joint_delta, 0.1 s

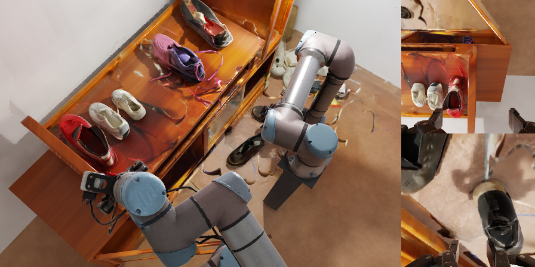R joints 12 1 102 -171 -67 -135, 303 -531 84, 32 42 -85, -80 60 -1, 40. L joints 72 -127 111 -102 -82 -15, 367 311 1001, 49 -1 -87, 0 100 -1, 88. Camera 45 376 1871, 25 -33 -91, -79 -61 0

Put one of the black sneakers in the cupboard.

R490562469502499446499 L500500500500500500501
